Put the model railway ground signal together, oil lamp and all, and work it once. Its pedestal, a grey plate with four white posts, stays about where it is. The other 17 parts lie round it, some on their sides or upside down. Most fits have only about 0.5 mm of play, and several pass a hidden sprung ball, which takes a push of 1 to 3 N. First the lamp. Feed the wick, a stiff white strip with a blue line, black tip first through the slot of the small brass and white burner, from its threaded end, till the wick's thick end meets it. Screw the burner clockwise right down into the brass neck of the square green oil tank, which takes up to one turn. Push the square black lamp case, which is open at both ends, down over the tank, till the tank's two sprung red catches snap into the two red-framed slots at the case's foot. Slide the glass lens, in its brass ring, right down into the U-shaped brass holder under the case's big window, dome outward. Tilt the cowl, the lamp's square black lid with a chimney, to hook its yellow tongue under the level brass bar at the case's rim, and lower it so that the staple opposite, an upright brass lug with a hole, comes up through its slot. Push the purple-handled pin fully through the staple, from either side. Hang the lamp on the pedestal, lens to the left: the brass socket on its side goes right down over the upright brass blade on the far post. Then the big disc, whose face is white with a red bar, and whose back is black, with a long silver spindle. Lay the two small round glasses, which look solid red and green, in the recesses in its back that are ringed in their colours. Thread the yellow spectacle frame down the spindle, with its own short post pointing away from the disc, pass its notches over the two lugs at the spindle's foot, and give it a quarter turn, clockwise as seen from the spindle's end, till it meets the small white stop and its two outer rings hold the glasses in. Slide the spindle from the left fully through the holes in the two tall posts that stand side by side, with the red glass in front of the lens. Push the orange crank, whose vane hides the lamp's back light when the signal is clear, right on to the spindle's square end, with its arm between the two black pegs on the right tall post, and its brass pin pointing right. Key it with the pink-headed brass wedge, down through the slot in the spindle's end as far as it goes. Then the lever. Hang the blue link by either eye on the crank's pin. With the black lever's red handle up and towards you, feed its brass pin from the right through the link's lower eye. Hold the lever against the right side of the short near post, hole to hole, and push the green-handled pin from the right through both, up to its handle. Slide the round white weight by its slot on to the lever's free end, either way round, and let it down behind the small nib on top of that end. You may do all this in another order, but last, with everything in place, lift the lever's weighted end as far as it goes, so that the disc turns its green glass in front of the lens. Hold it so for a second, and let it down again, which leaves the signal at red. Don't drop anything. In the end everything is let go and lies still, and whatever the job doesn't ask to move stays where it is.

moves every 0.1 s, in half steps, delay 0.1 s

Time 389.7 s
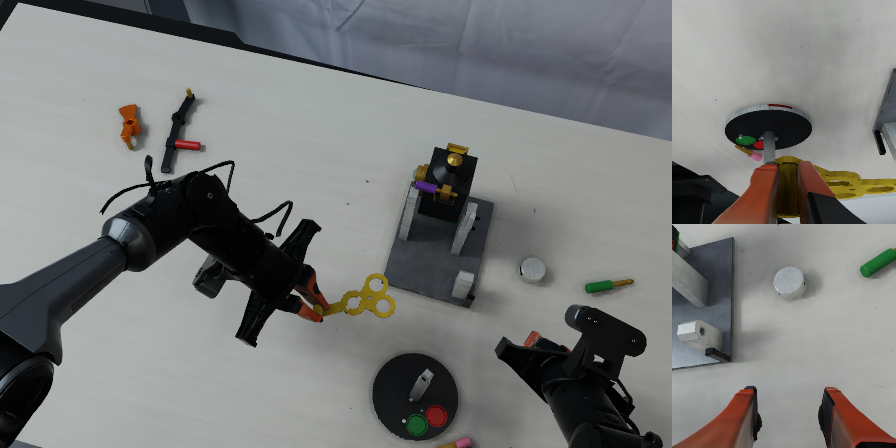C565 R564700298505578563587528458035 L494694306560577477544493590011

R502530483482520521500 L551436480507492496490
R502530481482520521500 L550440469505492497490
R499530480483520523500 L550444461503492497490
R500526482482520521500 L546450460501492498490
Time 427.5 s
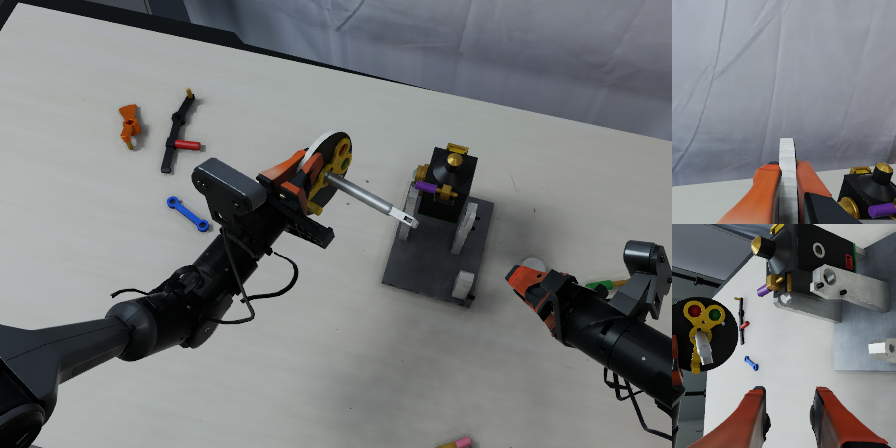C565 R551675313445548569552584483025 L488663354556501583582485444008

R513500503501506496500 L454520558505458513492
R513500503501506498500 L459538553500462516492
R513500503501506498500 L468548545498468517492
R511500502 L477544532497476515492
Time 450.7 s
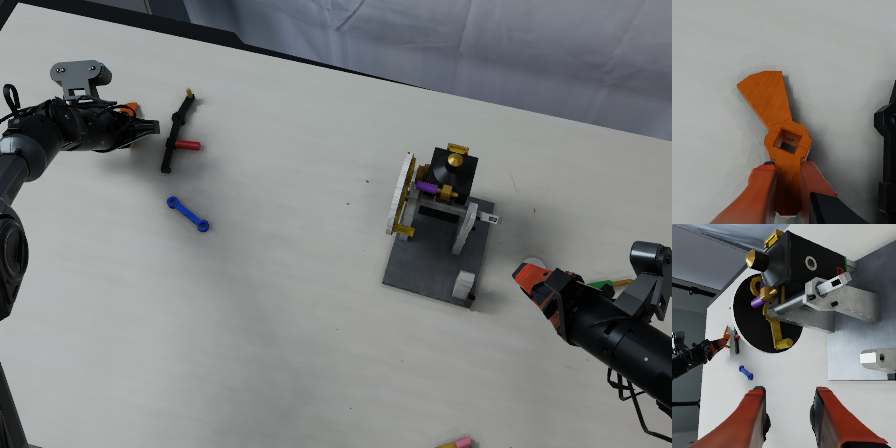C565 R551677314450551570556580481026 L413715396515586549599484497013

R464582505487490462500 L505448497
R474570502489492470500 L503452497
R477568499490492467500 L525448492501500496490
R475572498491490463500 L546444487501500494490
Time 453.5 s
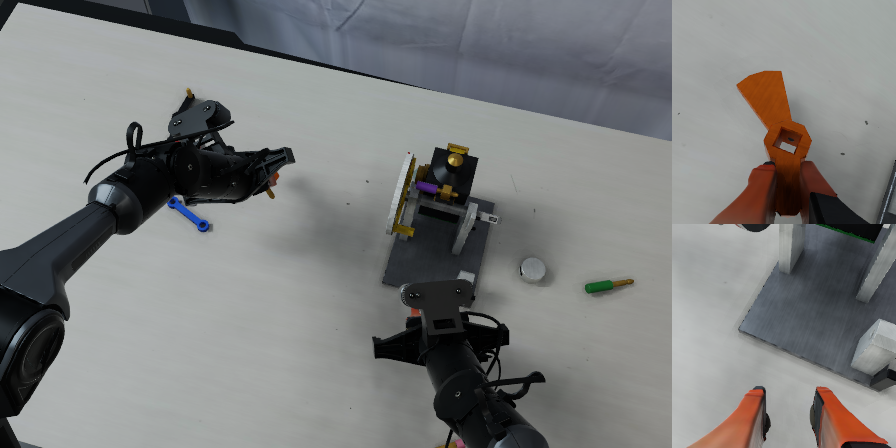C565 R530709313494573568599497512026 L474702360541584536586451516013

R484504500511490479500 L545492446493494489490
R480502501515486476500 L548494437490492486490
R484502500512490481500 L538494452493494489490
R482498500512488481500 L535494448493494489490
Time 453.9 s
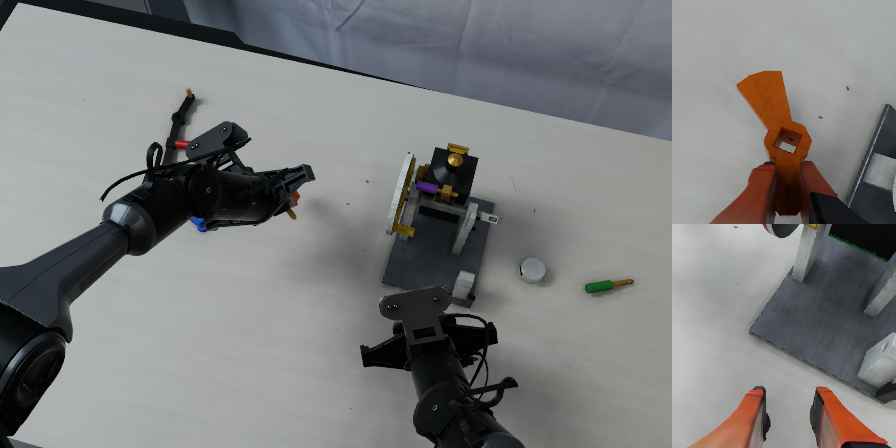C565 R527709313497569572598488517026 L480702352544583533582448521013

R478496501516488480500 L537494442491494490490
R471494501517486477500 L543494430489492488490
R480498501512488483500 L533496449492496492490
R478494501514488482500 L528496446492494492490
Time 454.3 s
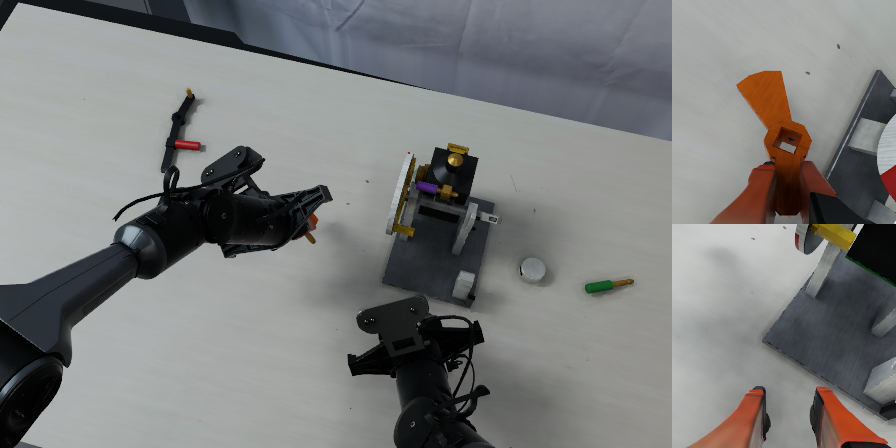C565 R523708313498564577595478521026 L487703341548583529579445527013

R473492500516486482500 L530498437491494490490
R469488499522484478500 L532498426489492488490
R475492500514488482500 L526498444492494492490
R467486498520484481500 L512496472495496495490
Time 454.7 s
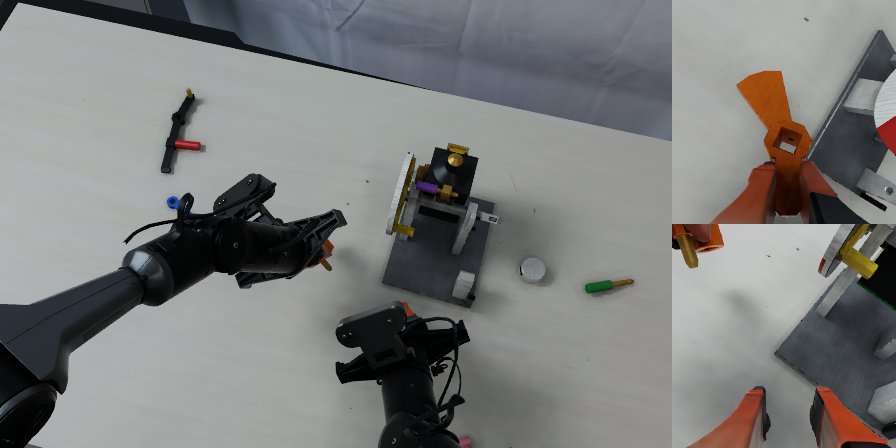C565 R519706313497558582591468526026 L492703331550583525576444532013

R454482497525480477500 L502494491
R446476497530478478500 L498492499
R443476495528478479500 L498494499
R452478495525482484500 L498492499
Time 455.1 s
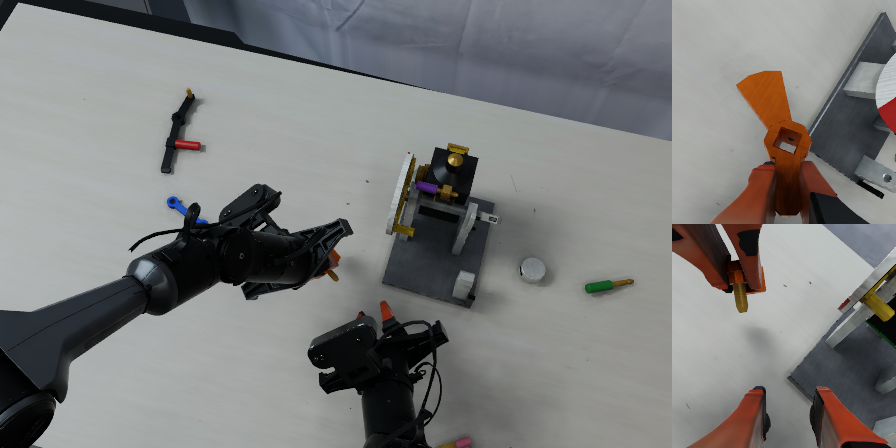C565 R512703313494547588584455530026 L492703331551582525575443533013

R468486497518488488500 L498496499
R472488505516490490500
R473490509515490492500
R472490511515490492500
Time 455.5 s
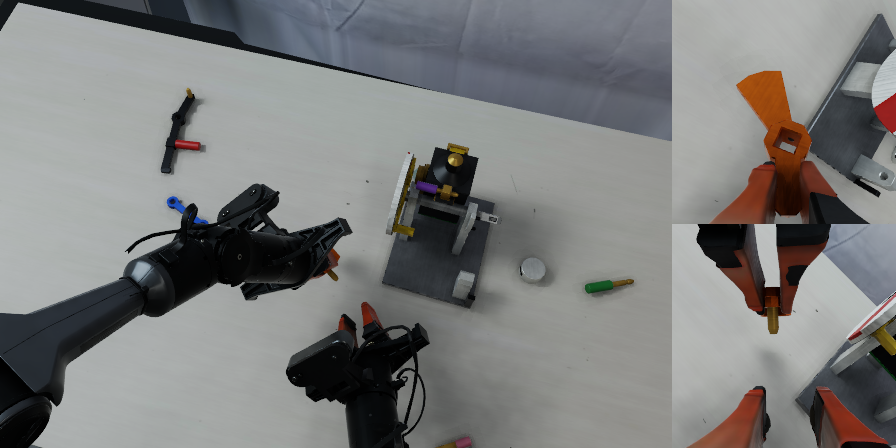C565 R508702313492542590580449531026 L492703330551582526575443533013

R470488513515490494500
R470488511514490497500
R470488511514492497500
R469486509514492497500
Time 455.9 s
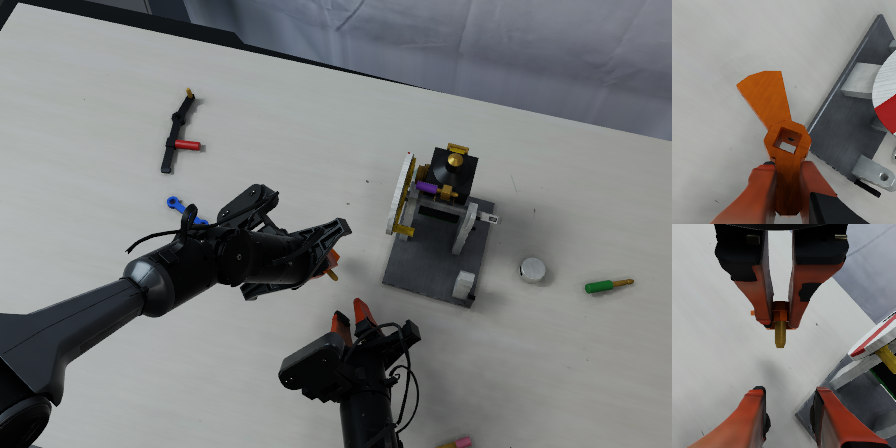C565 R506702314490538592578445532026 L492703331551582526575443533013

R473488509512494499500
R479488507510494500500
R485490506506496501500
R487492505506496501500
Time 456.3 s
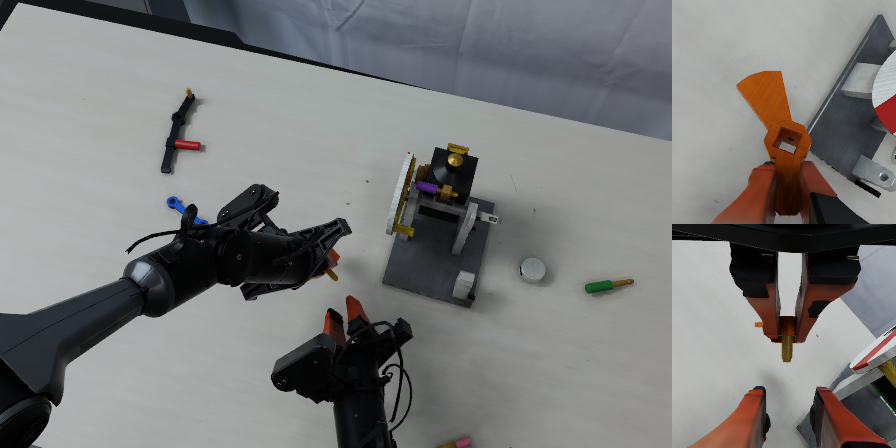C565 R504701314488536593577444531026 L492703331551582526575443533013

R487492505506496501500
R487492505504496501500
R491492504
R494496501
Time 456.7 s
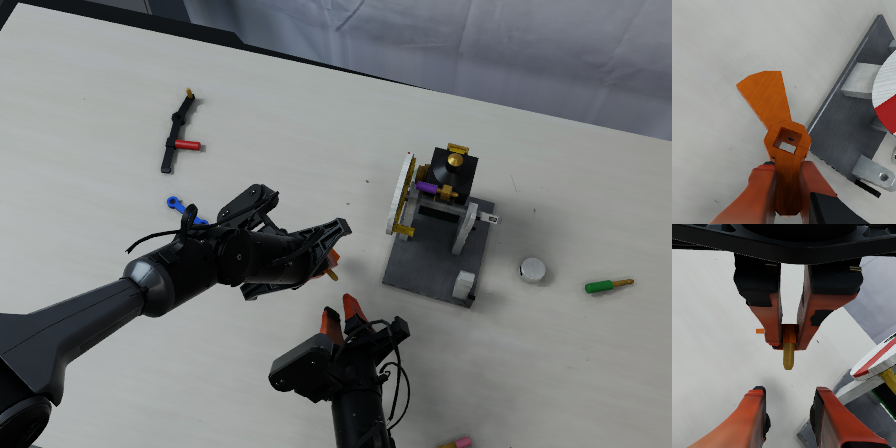C565 R503700315487534593576443532026 L492703331551582526575443533013

hold
hold
hold
hold
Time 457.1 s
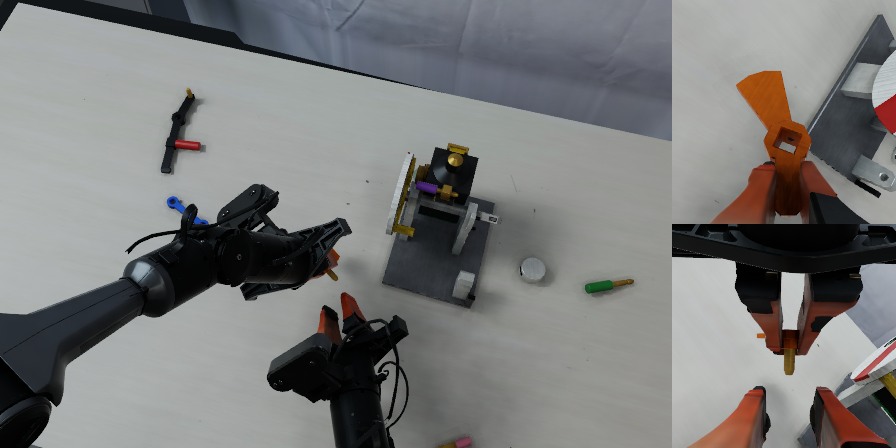C565 R503700315487534593576444532026 L492703331551582526575443533013

R498508517498502500500
R495512532496504501500
R495512530
R501516531
R505518528
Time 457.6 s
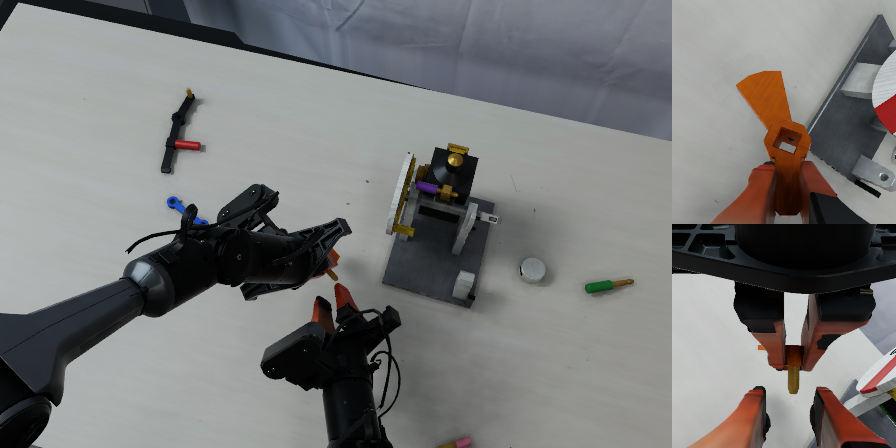C565 R501701320487534593578445531026 L492703331551582526575443533013

R504518526
R503514522
R503512514
R503510514
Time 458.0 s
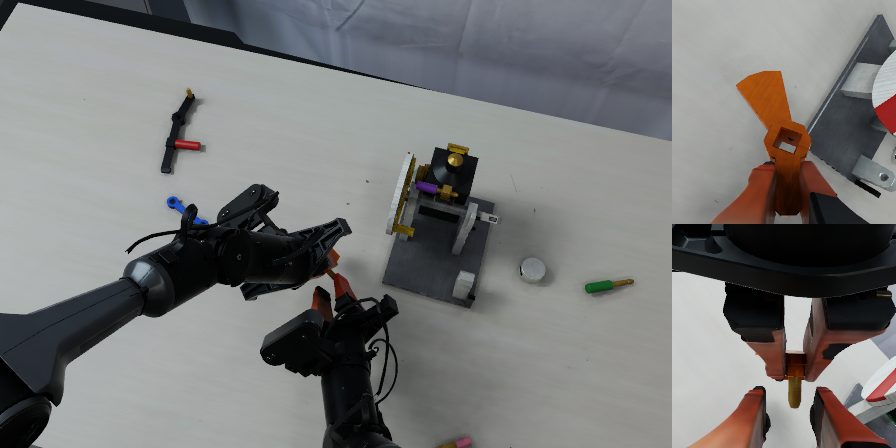C565 R500703323487534593577444531026 L492703331551582526575443533013

R504512516
R504512517
R505510513
R506510509
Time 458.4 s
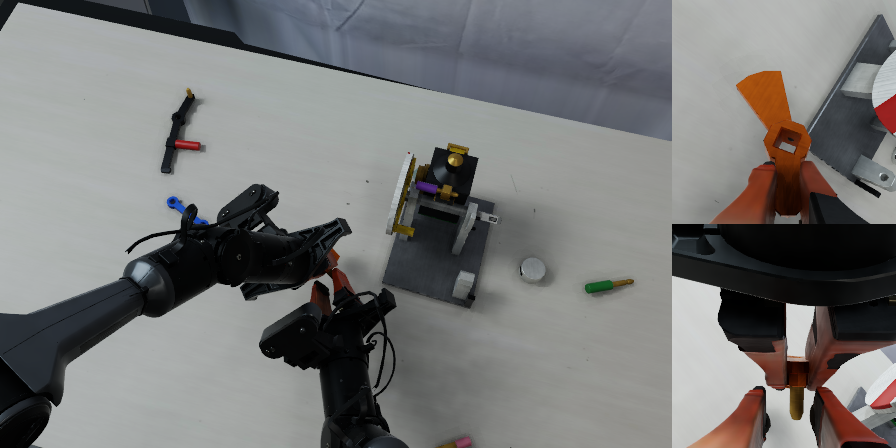C565 R500703325487534593577444531026 L492703331551582526575443533013

R506510509
R506508507
R505506505
R507506502
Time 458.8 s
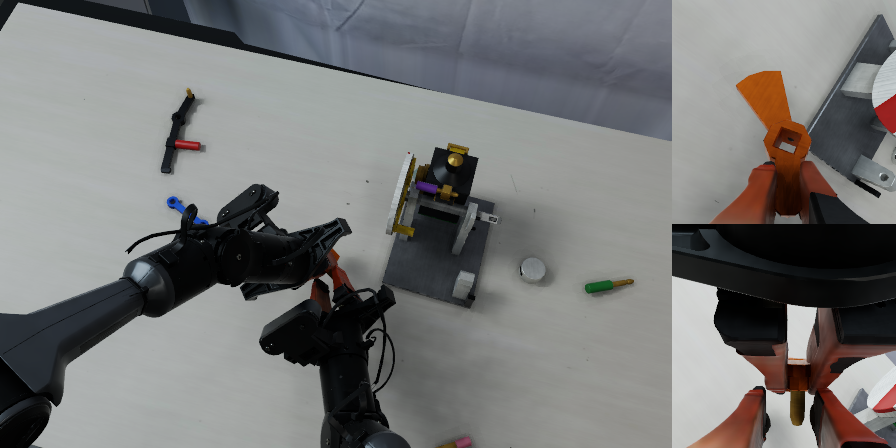C565 R500704326487534593577444531026 L492703331551582526575443533013

R507506502
R507506502
R507506502
R507504502
R502502501
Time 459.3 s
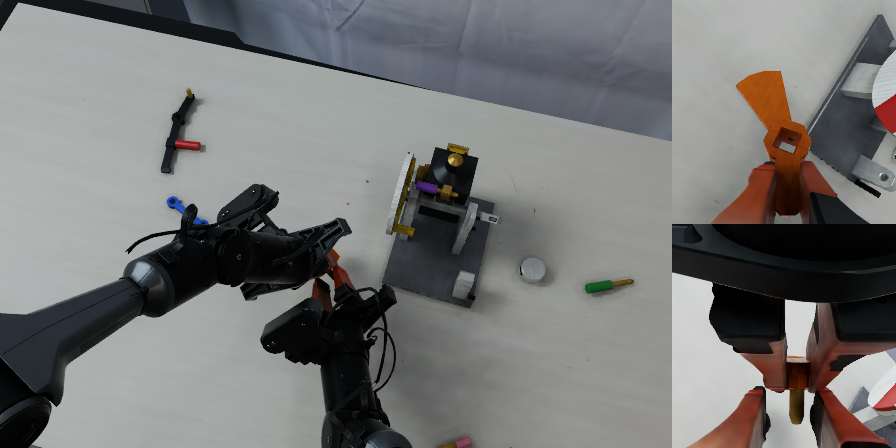C565 R500705326488535593577445531026 L492703331551582526575443533013

hold
hold
R500500500500500500475
R500500500500500500475
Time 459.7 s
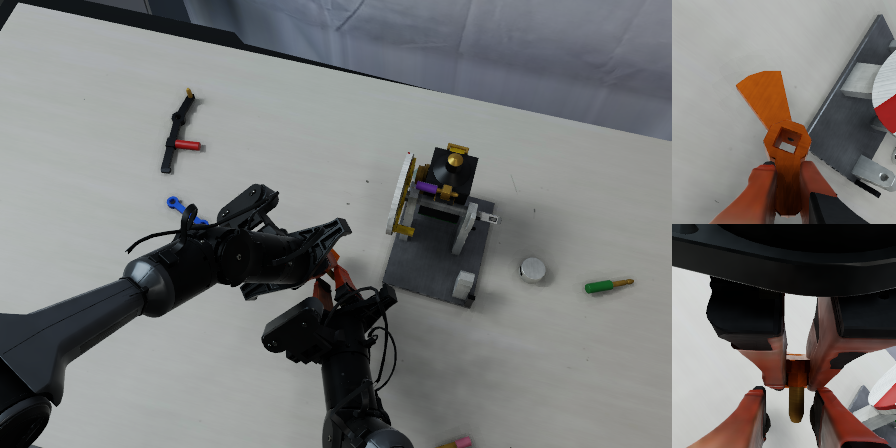C565 R501705326488536593577444531009 L492703330551582526575443533013

R500500500500500500489
R500500498500500500494
R500500498500500500494
R500500498500500500494
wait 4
R498500499 L500500500500500500516
L498502500500500500516
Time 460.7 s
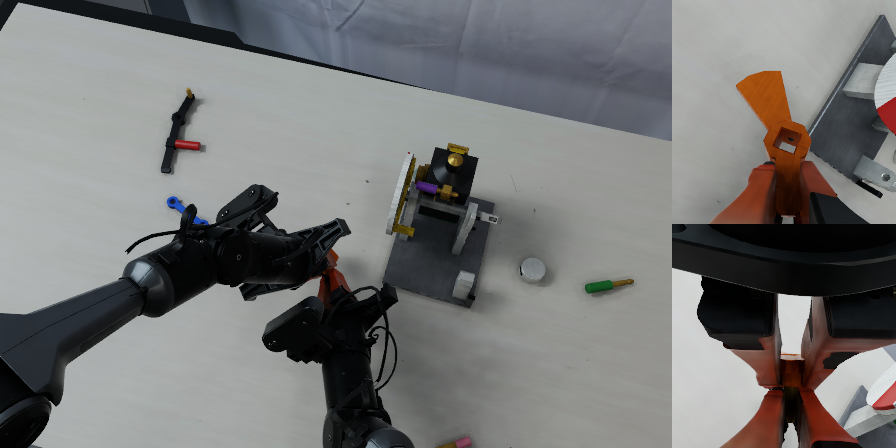C565 R501705326488536593577444531007 L492703330551582526575443533021

L498502500500500500512
hold
L492492494
L486484491
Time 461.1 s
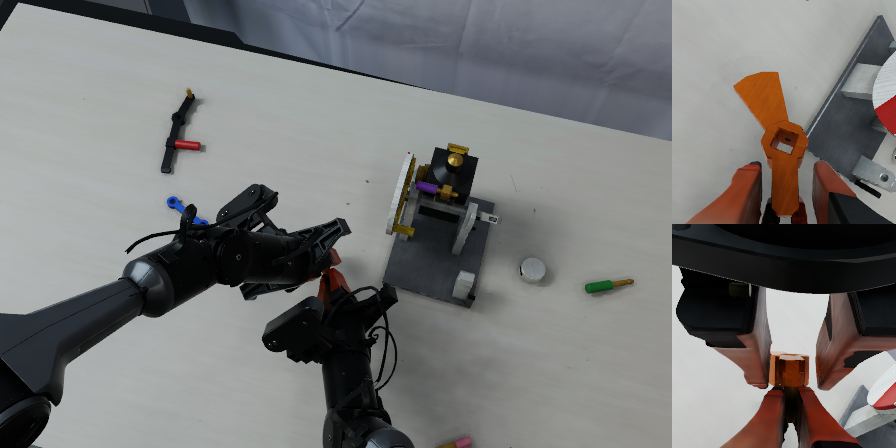C565 R501705326488536593577444531007 L492702331551582526575443533027

L478472485
L468472479
R504486507504500499494 L461458476
R509472512508500500494 L455450476497500503500
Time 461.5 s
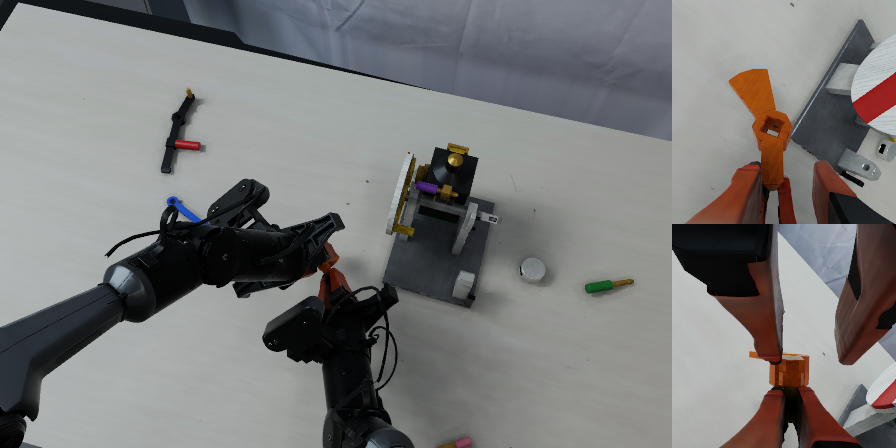C565 R501705326488536593577444531007 L489694329553580528573440532027

R513458519510498500494 L447448494501492498500
R518444524515498501494 L442448514509486494500
R524434529518498498494 L439462537514480490500
R524432529518498498494 L441472553518476489500
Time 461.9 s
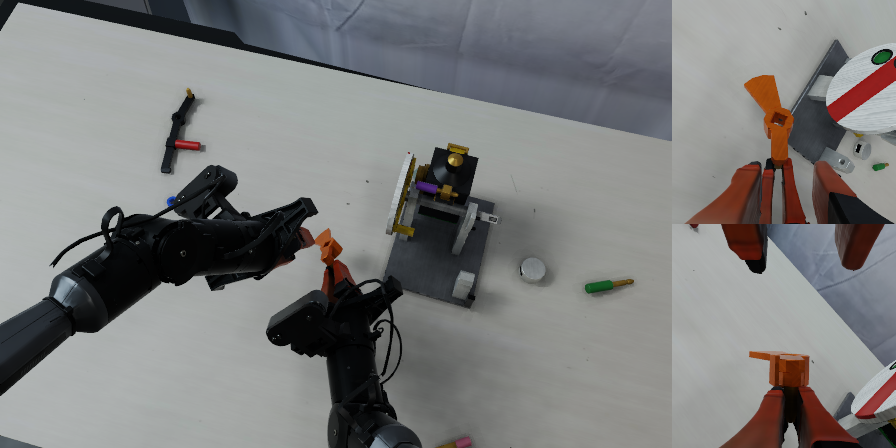C565 R503699330488531594576442529007 L480683332554575538568434533027

R520442522516500498494 L456484550516480490500
R525430525518500498494 L474494529509488494500
R532416529522500497494 L488504509
R529424526522500497494 L494508499
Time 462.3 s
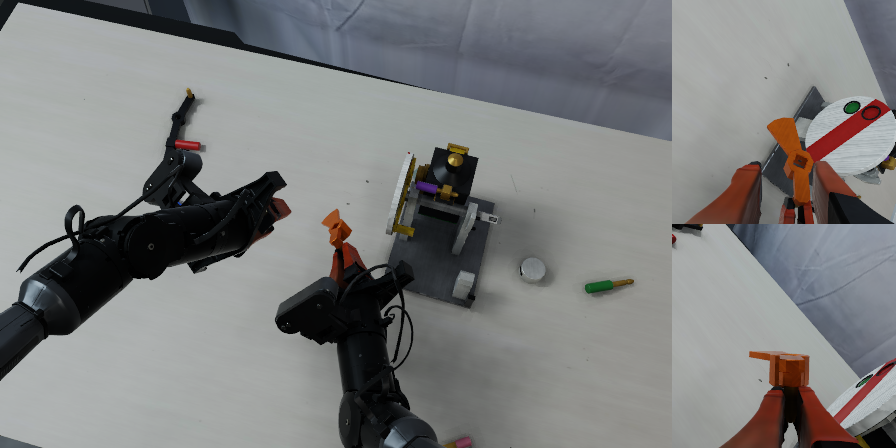C565 R507692333488526596575439526007 L477681337554570546562429534027

R531420525522500497494 L496510499
R533414525524500496494 L496510499
R539404526528500495494 L496510499
R545398524529500493494 L496508499
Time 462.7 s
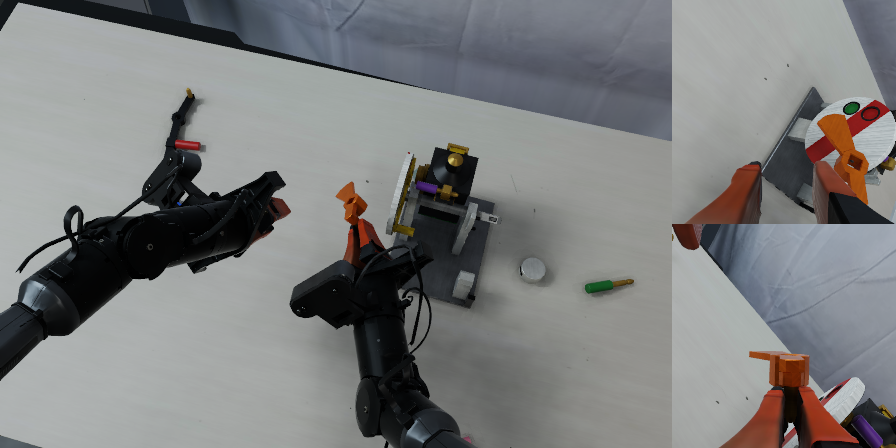C565 R512680338489515598574435519007 L476681337554570546563430534027

R546396522529500491494 L496506499
R547398517529502491494 L498504500
R551400514528502489494
R552402512528504487494
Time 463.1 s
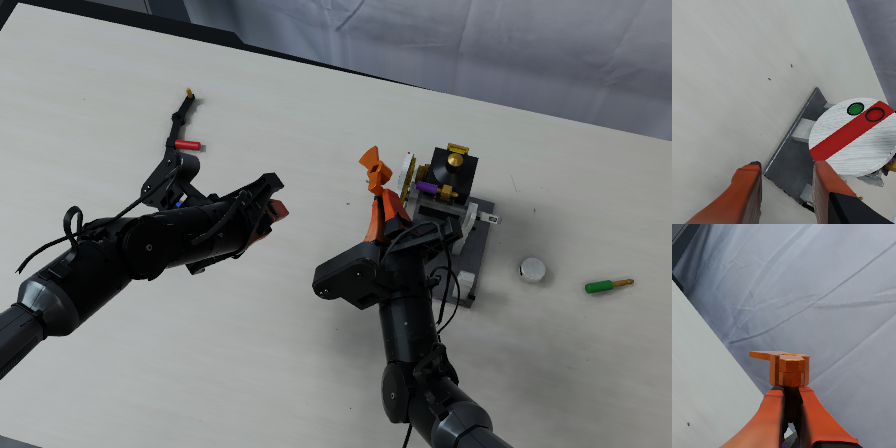C565 R519668341489505599571430511007 L476682337554571546563430534027

R556404509527504485494
R563410505528504481494
R569416504527504477494
R568428502525506475494
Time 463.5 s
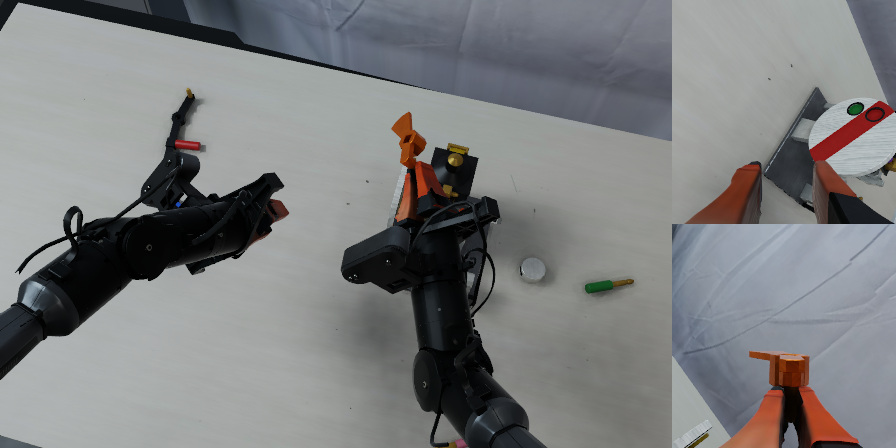C565 R530654343492493599563422499007 L476682337554571546563430534027

R574454499519506469494
R582472497513508462494
R563484495509506471494
R558504494503504470494
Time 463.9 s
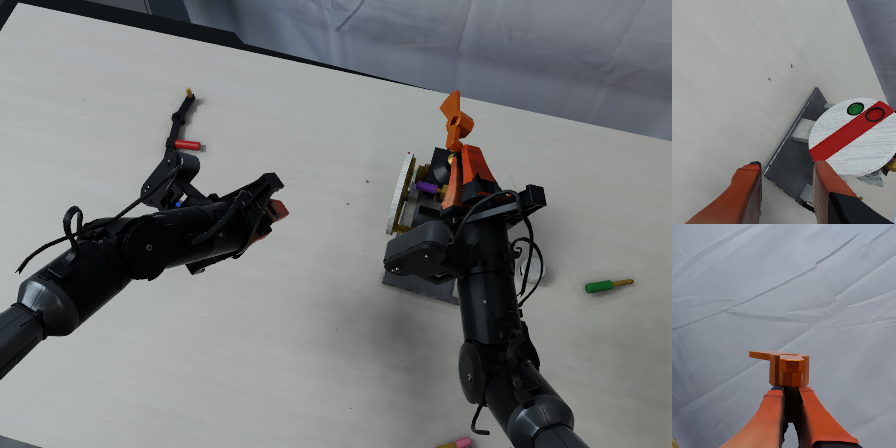C565 R541651344494489599550413494007 L476682337554571546563430534027

R558524494499502469494
R556528495499502471494
R550542494496502474494
R546556493490502476494
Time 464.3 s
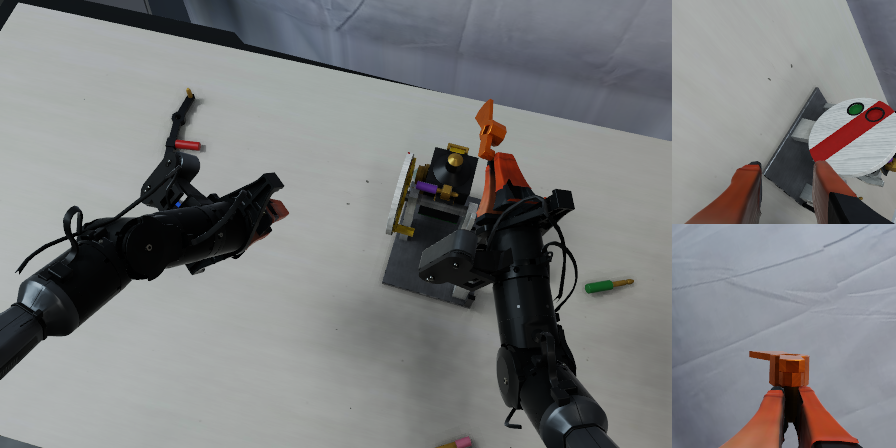C565 R551657343494493600535406496007 L476682337554571546563430534027

R548570493486502475494
R547576491484500477494
R544578487485500479494
R541578484483500481494
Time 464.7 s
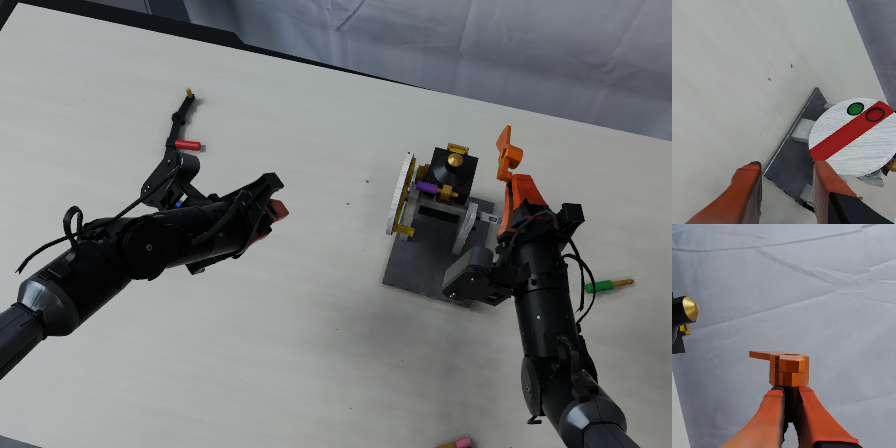C565 R559670341494504600523403505007 L476682337554571546563430534027

R538578480483498481494
R536576479482498484494
R530570478484498485494
R522552482489498490494
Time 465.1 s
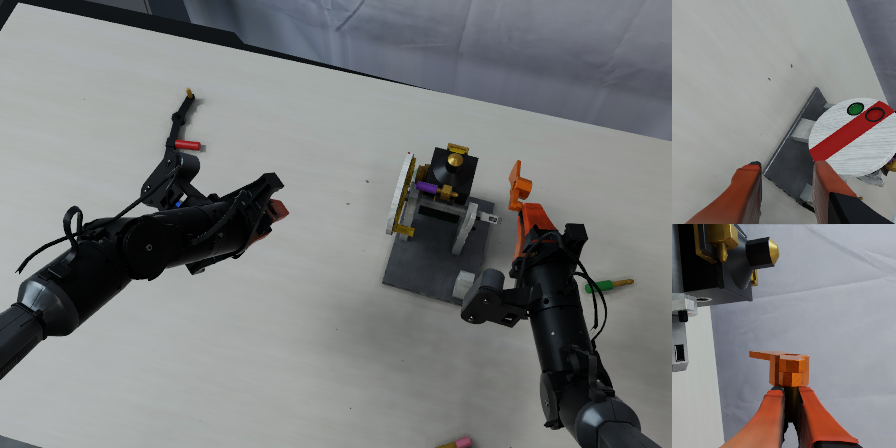C565 R564681338495514599515402515007 L476682337554571546563430534027

R513544487492498492494
R503538489493498496494
R500536490493498496494
R500532490495498497494
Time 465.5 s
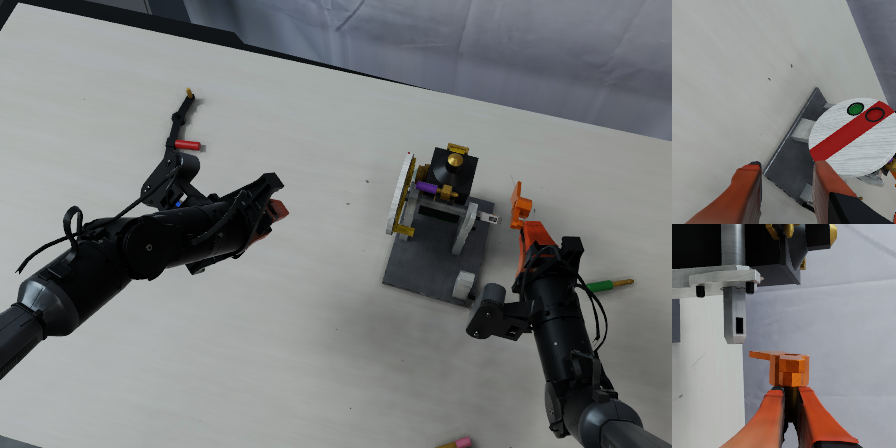C565 R565689337494521598511403521007 L476682337554571546563430534027

R500524490495498497494
R498520492
R498518492498498499494
R498520492497498497494
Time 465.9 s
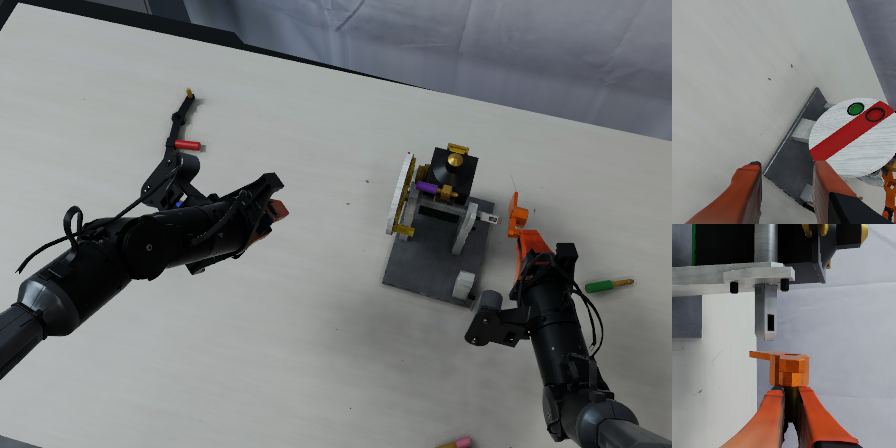C565 R565692336494523597509403524007 L476682337554571546563430534027

R496520493
R497516495498498499494
R497508495
R497504497
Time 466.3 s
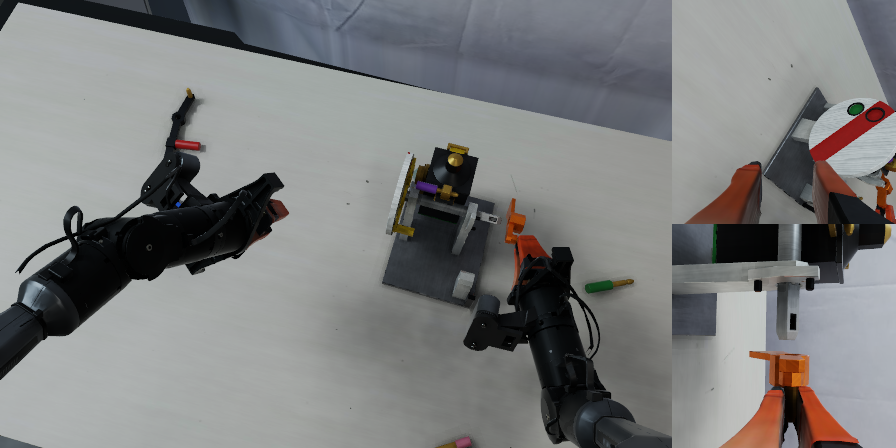C565 R565694335494525597508403525007 L476682337554571546563430534027

R499502496
R499502496
R497502497
R497502497
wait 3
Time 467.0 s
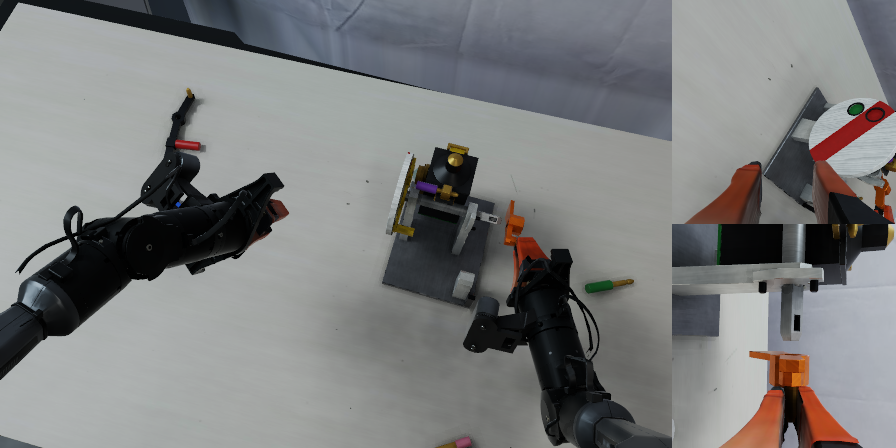C565 R565695335494525597507404525007 L476682337554571546563430534027

hold
L520500505509504502500
L540502513517508502500
L562502520530512503500
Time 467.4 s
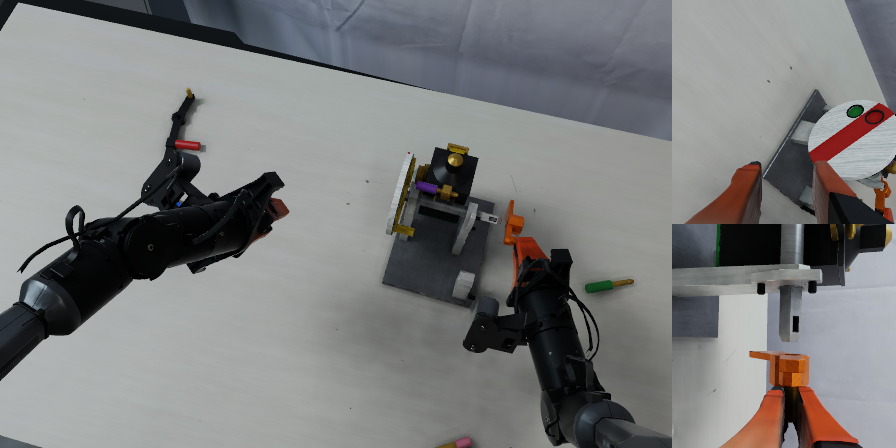C565 R565695335494525597508403525007 L479683339554569548564429529027

L578498524540516505500
L582496523545514508500
L581496520546512510500
L575496513546510511500
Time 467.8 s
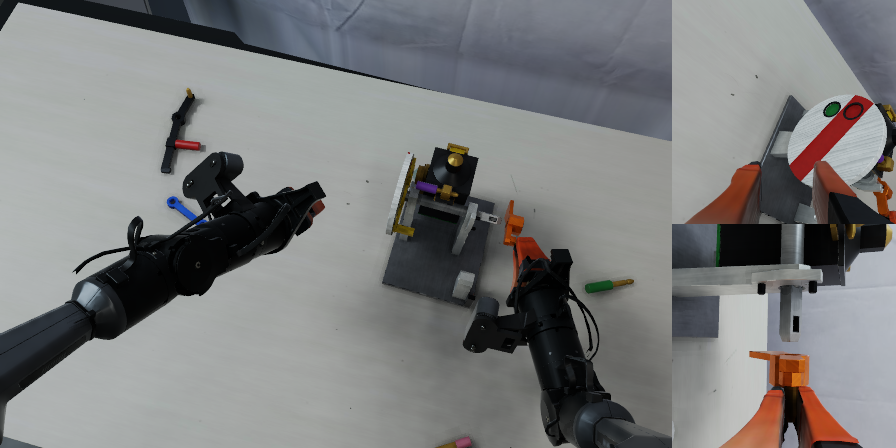C565 R565695335494525597508404525007 L492684343556559558569428507027

L570496510547510515500
L563496503545506518500
L555498499545502518500
L548498493544502520500
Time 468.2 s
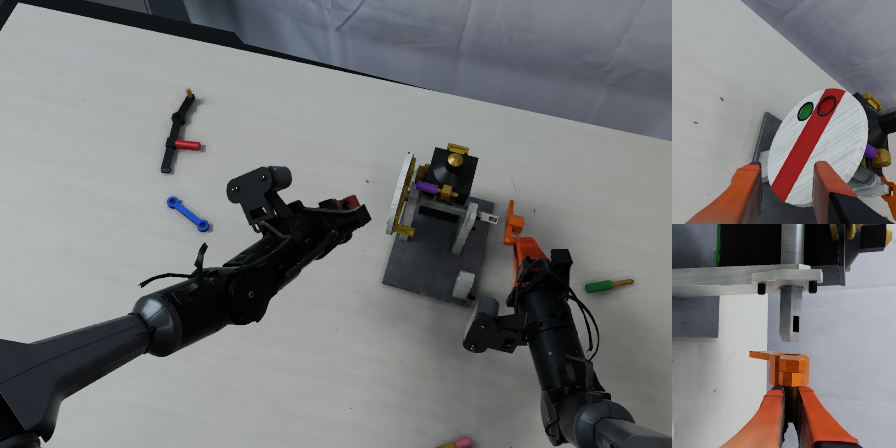C565 R565695335494525597508404525007 L500685344553550568575435489027

L543498490544500520500
L537498485543500523500
L533498482541498523500
L528496479539496526500
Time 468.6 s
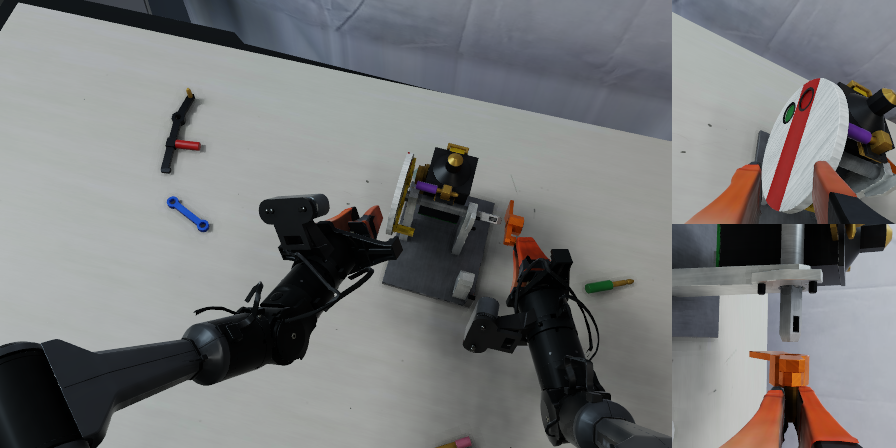C565 R565695335494525597508404525007 L507686342547539580584453474027

L523496476539496526500
L518496473537496526500
L516494473537496526500
L512492481525496517500
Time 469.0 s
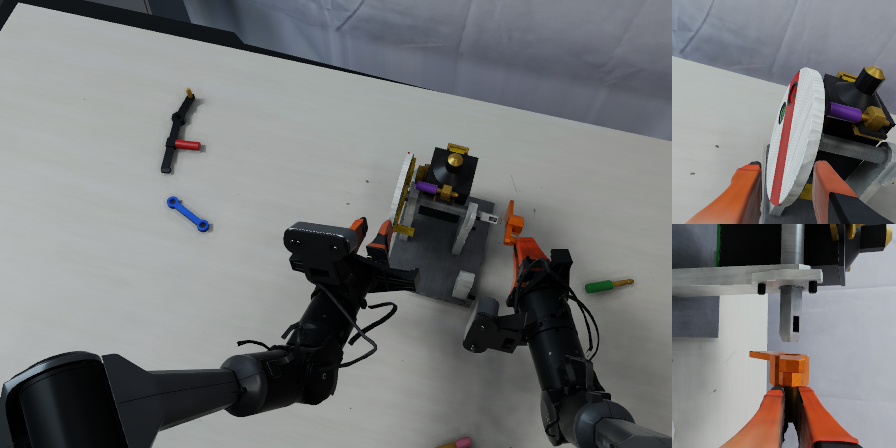C565 R565695335494525597508404525007 L509686338540530587590471468027

L510490483522496515500
L510492481522496515500
L510492481523496517500
L512494489523496517500
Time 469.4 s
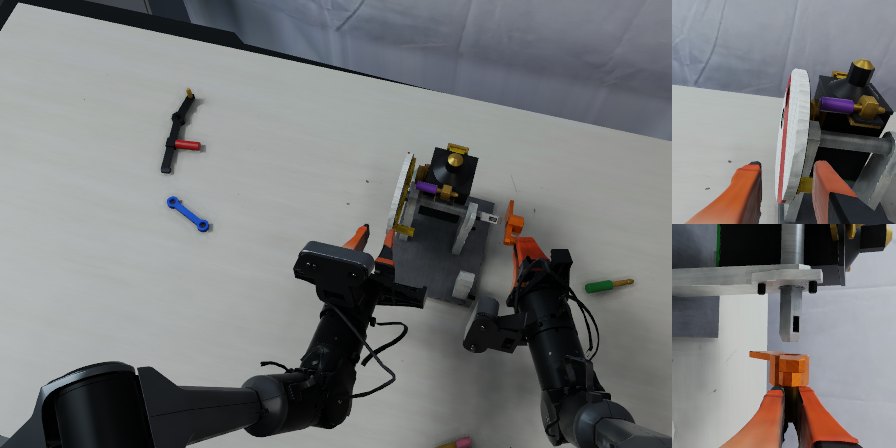C565 R565695335494525597508404525007 L510685335534522591594487468027

L515494501522496515500
L516494506522496515500
L513492503514498509500
L512492499507500504500
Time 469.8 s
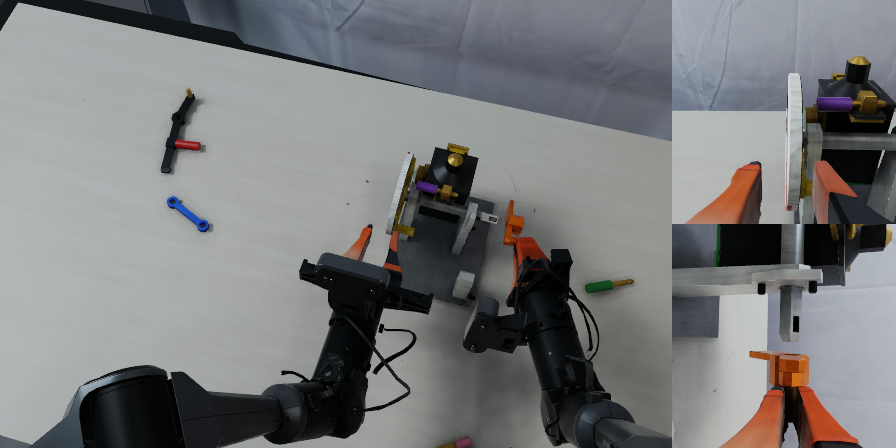C565 R565695335494525597508404525007 L511685336530516594595499469027

L509490496
L509492494
L509494494
L509492494
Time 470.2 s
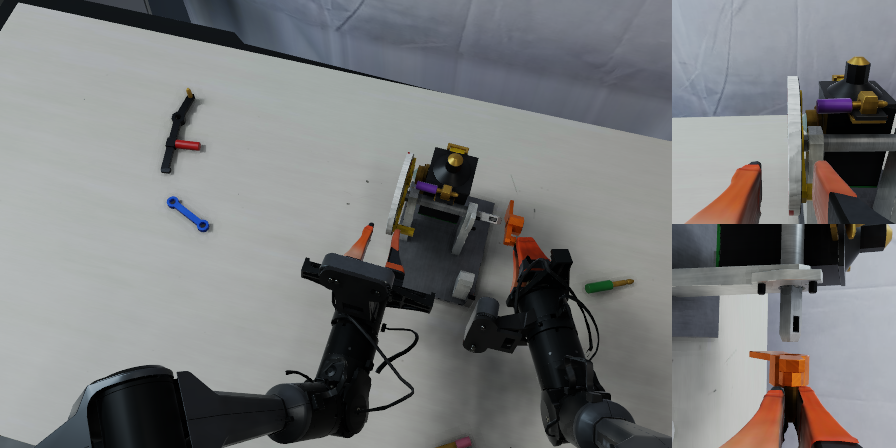C565 R565695335494525597508404525007 L512684336530515594595500469027

L507494496
L503496497
L502496500
hold
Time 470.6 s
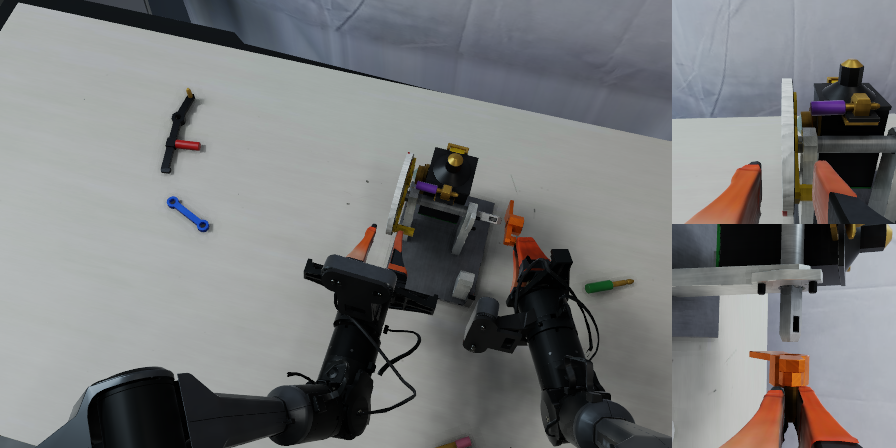C565 R565695335494525597508404525007 L513684335531515594595499469027

hold
L506502517505502497500
L512504532507500496500
L512506532507500496500
L508506535
L506504532
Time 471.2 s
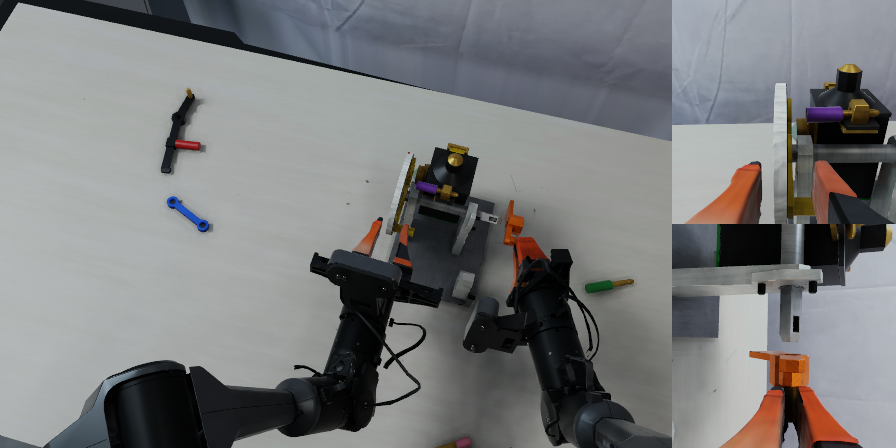C565 R565695335494525597508404525007 L514685339531512594595498469027

L507502529
L506504525
L506506517
L506508517
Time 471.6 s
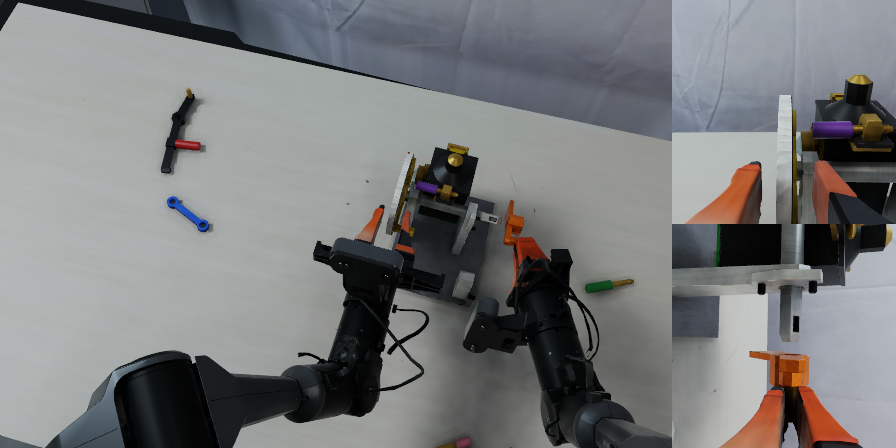C565 R565695335494525597508404525007 L515684343530509595595497470027

L506510517
L507510519
L506510517
L506510515499504504500
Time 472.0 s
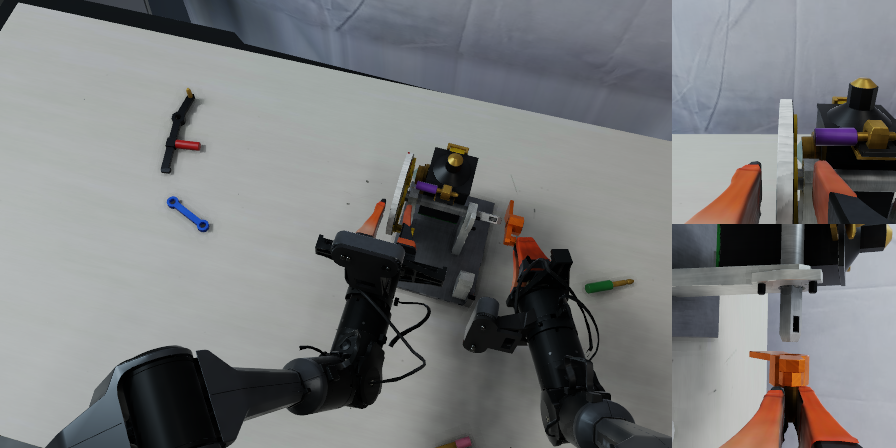C565 R565695335494525597508404525007 L516684345530509595595497470027

L505510511499504504500
L504510507
L503510505
L503508503
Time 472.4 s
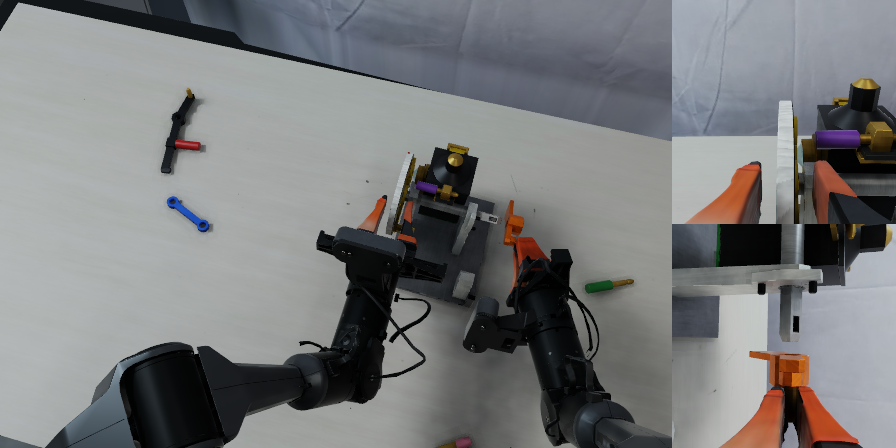C565 R565695335494525597508404525007 L516685346531509595595498469027

L503508503
L503508503
L500504502
hold
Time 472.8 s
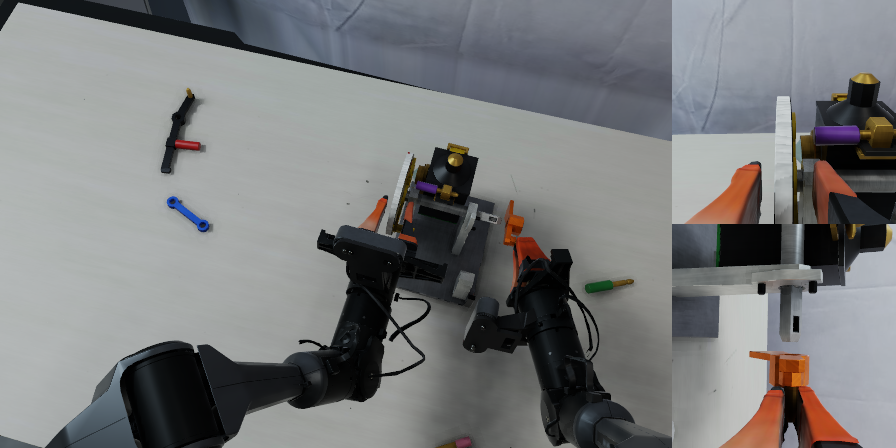C565 R565695335494525597508404525007 L516685346532511594595498468027

hold
L500500500500500500495
L500500500500500500495
L500500500500500500495
